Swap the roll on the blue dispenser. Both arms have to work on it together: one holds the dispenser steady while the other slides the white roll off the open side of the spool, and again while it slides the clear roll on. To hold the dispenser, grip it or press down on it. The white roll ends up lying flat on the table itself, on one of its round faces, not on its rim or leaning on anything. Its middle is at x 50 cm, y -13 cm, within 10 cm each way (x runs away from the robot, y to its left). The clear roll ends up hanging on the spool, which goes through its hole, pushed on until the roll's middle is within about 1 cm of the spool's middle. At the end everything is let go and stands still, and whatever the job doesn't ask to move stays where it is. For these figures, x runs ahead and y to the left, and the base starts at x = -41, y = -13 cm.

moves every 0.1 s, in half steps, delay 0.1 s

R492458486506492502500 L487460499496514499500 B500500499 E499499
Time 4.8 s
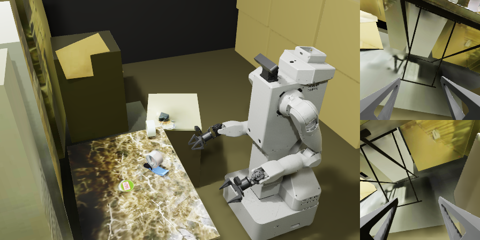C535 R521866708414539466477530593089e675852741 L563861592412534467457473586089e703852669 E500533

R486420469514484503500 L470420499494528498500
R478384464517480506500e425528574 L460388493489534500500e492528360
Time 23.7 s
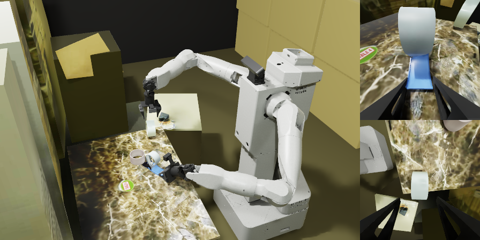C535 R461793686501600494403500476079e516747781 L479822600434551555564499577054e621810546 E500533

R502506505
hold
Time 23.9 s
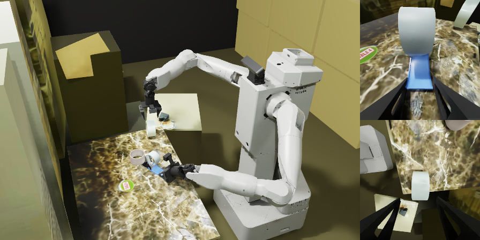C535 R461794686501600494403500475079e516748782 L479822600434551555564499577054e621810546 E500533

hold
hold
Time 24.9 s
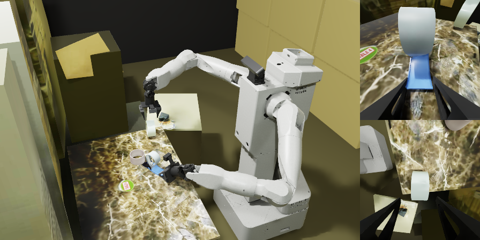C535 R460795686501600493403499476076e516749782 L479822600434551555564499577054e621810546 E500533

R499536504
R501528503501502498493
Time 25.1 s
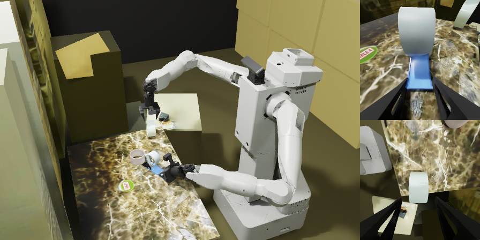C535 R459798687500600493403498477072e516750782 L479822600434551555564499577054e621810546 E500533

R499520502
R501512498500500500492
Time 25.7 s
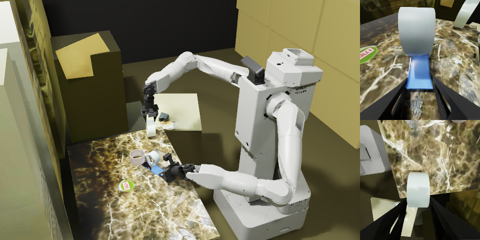C535 R459802687500600493403499477048e516752782 L479822600434551555564499577054e621810546 E500533

R501502498502500501489
R502508501501500498490
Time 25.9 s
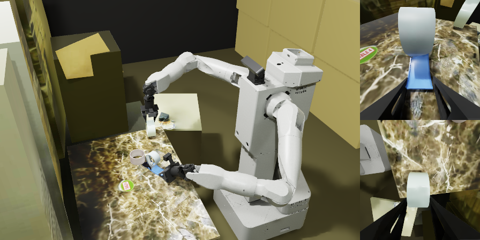C535 R459802687500600493403498477048e516752782 L479822600434551555564499577054e621810546 E500533

R503502499500500500490
R516480487497492497490
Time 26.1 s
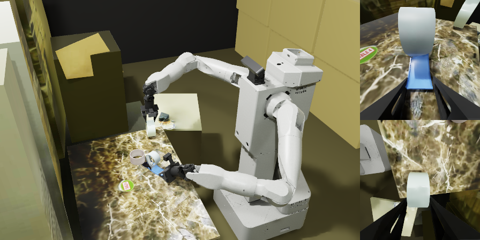C535 R459802687500600493403499477048e516753782 L479822600434551555564499577054e621810546 E500533

R528460476493482495490
R538458457486472491490
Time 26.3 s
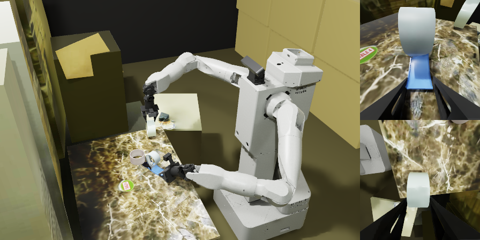C535 R461801686502600492403500475048e516753782 L479822600434551555564499577054e621810546 E500533

R537462441484468492490
R523480428486468492490
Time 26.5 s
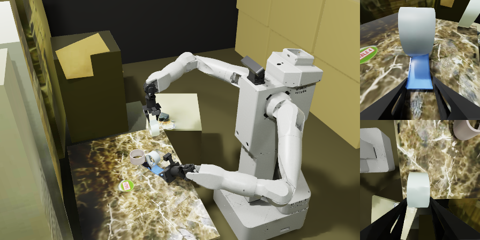C535 R465797682507599488406502465048e515752781 L479822600434551555564499577054e621810546 E500533

R511496421488470491490
R504502429490476492490
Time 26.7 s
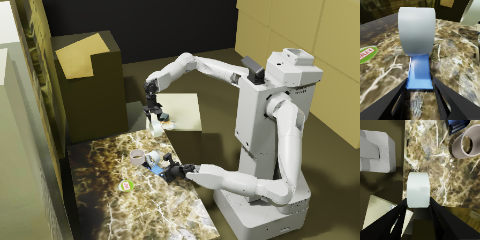C535 R467795675511598484411502455048e514753778 L479822600434551555564499577054e621810546 E500533

R499504429492478493490
R496500426489478494490
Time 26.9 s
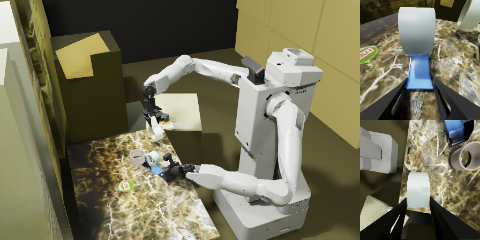C535 R467797669516597482415504448048e511754772 L479822600434551555564499577054e621810546 E500533

R491498417489476494490e476496429
R496498415489476494490e478496423
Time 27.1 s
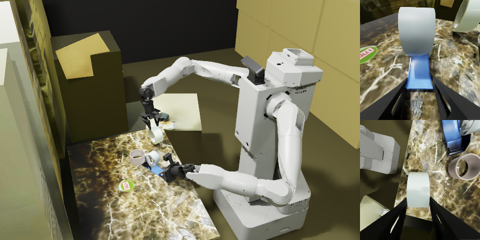C535 R466797662520596480419504441048e509755766 L479822600434551555564499577054e621810546 E500533

R491494415489476496490
R493494416489476496490
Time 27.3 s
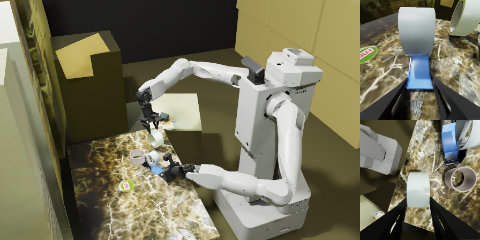C535 R466798655524595479424504435048e507754759 L479822600434551555564499577054e621810546 E500533

R500500416489476494490
R510502416490476492490
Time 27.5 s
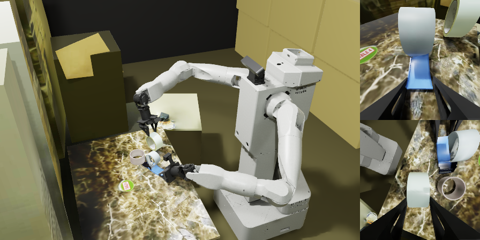C535 R464797647527594477430502429048e506755752 L479822600434551555564499577054e621810546 E500533

R515504422490476492490
R511502449493484495490e496494449
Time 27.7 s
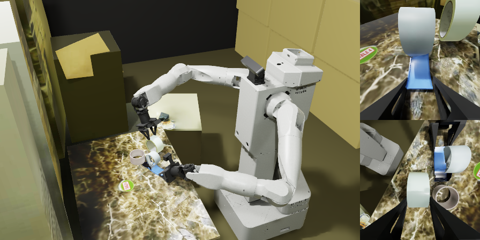C535 R466798638532592476438502422048e505756743 L479822600434551555564499577054e621810546 E500533

R517500461495490496490e499488470
R518492468496490499490
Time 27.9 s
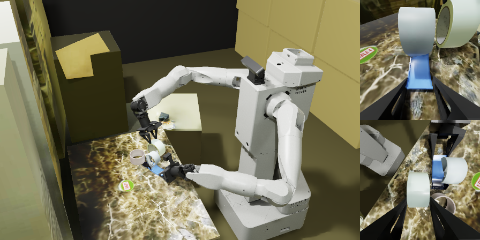C535 R468800634536591477441503419048e504756740 L479822600434551555564499577054e621810546 E500533

R518488468494490500490
R519492473496492500490
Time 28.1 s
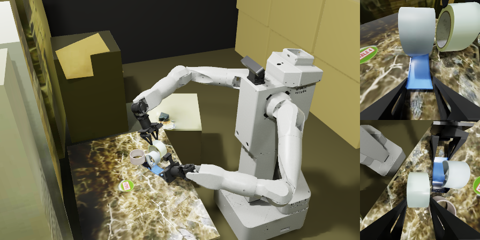C535 R469799633536590476442502418048e504756739 L479822600434551555564499577054e621810546 E500533

R520496476496492499490
R513498482496494499490
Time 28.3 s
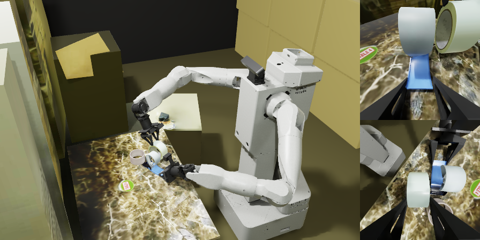C535 R470799631537590476444501417048e504756737 L479822600434551555564499577054e621810546 E500533

R513496482496494499490
R513498483
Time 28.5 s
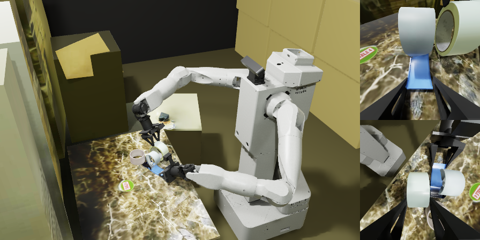C535 R471799630538589476446501416048e504756736 L479822600434551555564499577054e621810546 E500533

R513496483496496499490e500492489
R513496483496494499490e500490489
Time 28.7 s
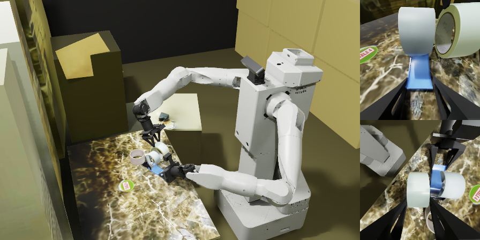C535 R472799628539589476446500416048e504756736 L479822600434551555564499577054e621810546 E500533

R506492489
R503492493
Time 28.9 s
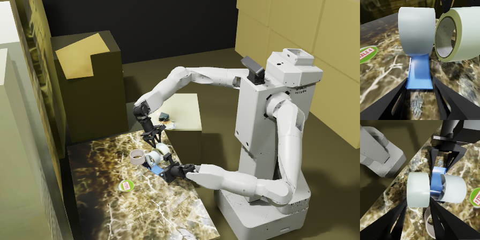C535 R473800627540588476448500415048e504756735 L479822600434551555564499577054e621810546 E500533

R502490494
R501490496
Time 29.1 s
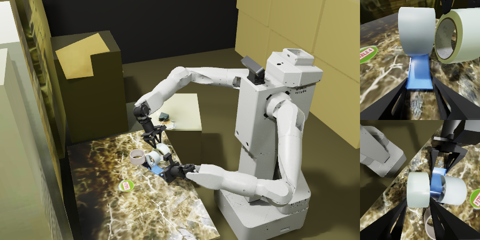C535 R474800627540589476448500414048e504756735 L479822600434551555564499577054e621810546 E500533

R500490496
R499494497
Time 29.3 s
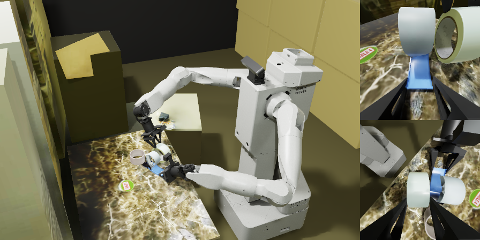C535 R474800627540588476448500414048e504756735 L479822600434551555564499577054e621810546 E500533

hold
hold
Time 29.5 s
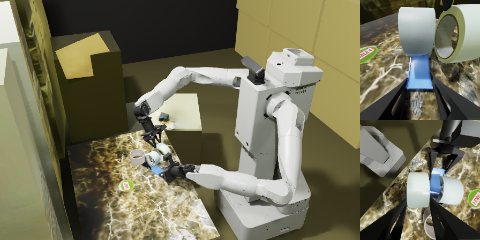C535 R474799626540588475448499414048e504755734 L479822600434551555564499577054e621810546 E500533

hold
R498496495
R495492492
R495492492
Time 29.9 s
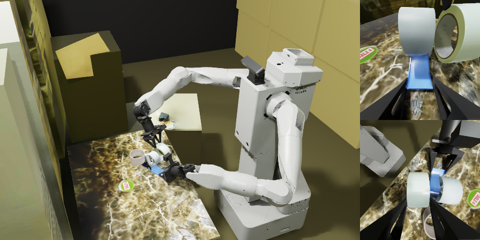C535 R474799626540588476449499414048e504755734 L479822600434551555564499577054e621810546 E500533

R495490490
R493490491
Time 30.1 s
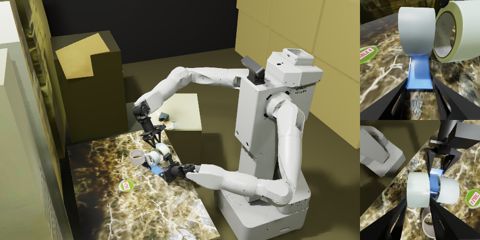C535 R473798625539589476449499414048e504755733 L479822600434551555564499577054e621810546 E500533

R493492491
R495490490500498500490
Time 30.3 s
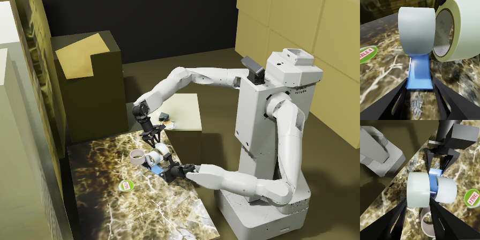C535 R472797624539589476449499414048e504755731 L479822600434551555564499577054e621810546 E500533

R495490490
R495490490
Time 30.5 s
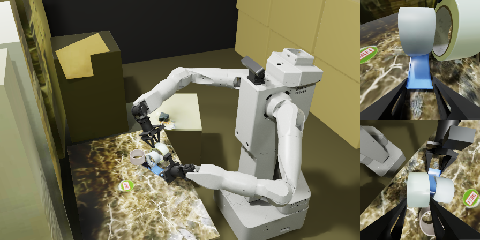C535 R472797623539589476449499414048e504754730 L479822600434551555564499577054e621810546 E500533

R498492489
R499494487
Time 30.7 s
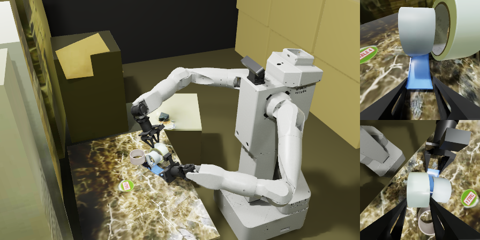C535 R471796622539589476449499414048e504754728 L479822600434551555564499577054e621810546 E500533

R501496487
R501498485500504500490
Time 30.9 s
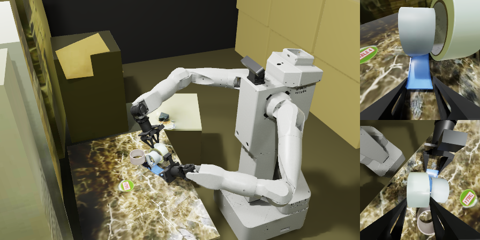C535 R471796621539589476449499414048e504754727 L479822600434551555564499577054e621810546 E500533

R499498485500506500490
R498498489501508498490
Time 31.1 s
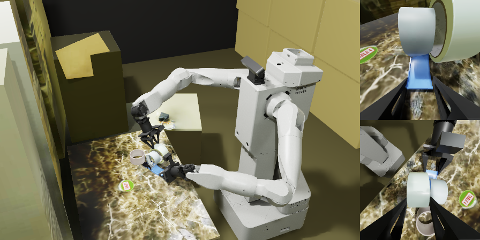C535 R471795620539589476449499414048e504754726 L479822600434551555564499577054e621810546 E500533

R493500489501512498490
R492502486498518499490
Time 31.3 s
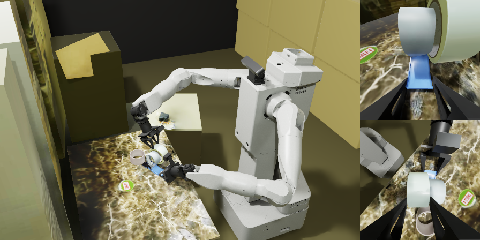C535 R471795619539589475446500416048e504754726 L479822600434551555564499577054e621810546 E500533

R493502489498516499490
R492502493501510498490
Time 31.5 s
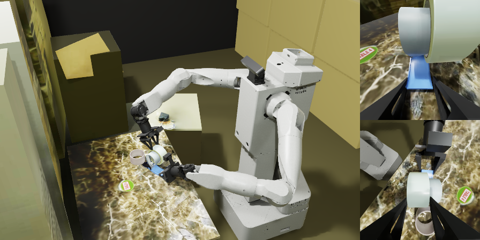C535 R470795617537589472441499419048e504754725 L479822600434551555564499577054e621810546 E500533

R492502493501508498490
R493502491500506500490
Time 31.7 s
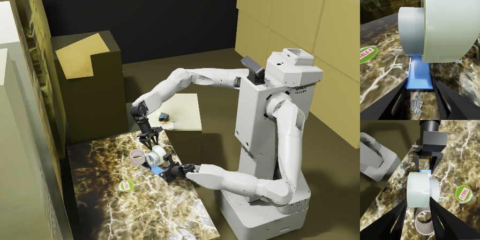C535 R469795617536589471439499421048e504754725 L479822600434551555564499577054e621810546 E500533

R493504489
R492504488
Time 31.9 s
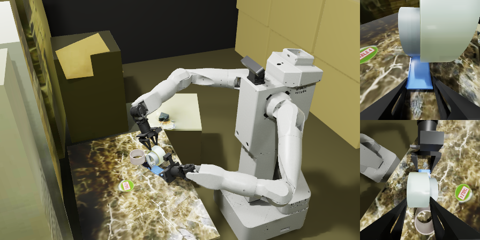C535 R469795616536589471438499422048e505754724 L479822600434551555564499577054e621810546 E500533

R491504490
R493504491
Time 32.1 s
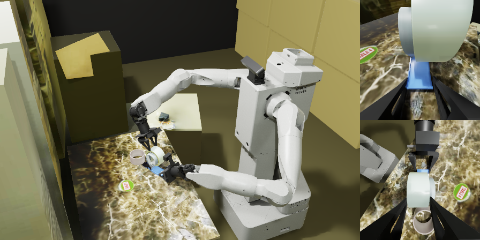C535 R467795615535589470437499422048e505754723 L479822600434551555564499577054e621810546 E500533

R491506490
R493506491
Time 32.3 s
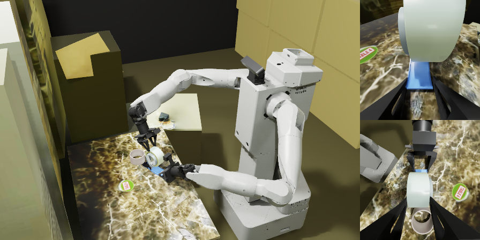C535 R467795614535589470437498422048e505754721 L479822600434551555564499577054e621810546 E500533

R493506489
R491506490
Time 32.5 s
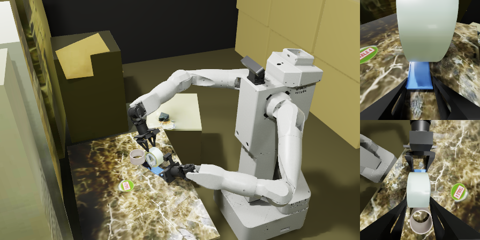C535 R466795613535589470437498422048e505754720 L479822599434551555564499577054e621810546 E500533

R493506491
R496504494
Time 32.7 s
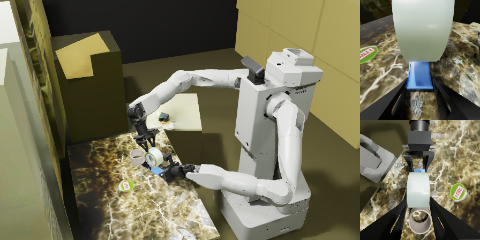C535 R465795612536589471438499422048e505754718 L479822599433551555563499577054e621810546 E500533

R497504497
R498504499
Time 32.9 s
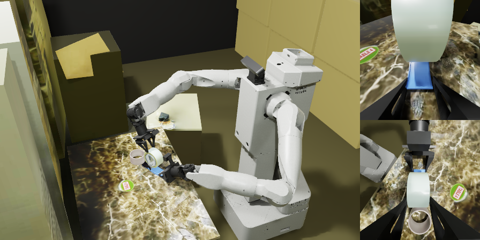C535 R465795612536589471438500422048e505754717 L479822599433551555563500578054e621810546 E500533

R498504499
R498504499
R498504499
hold
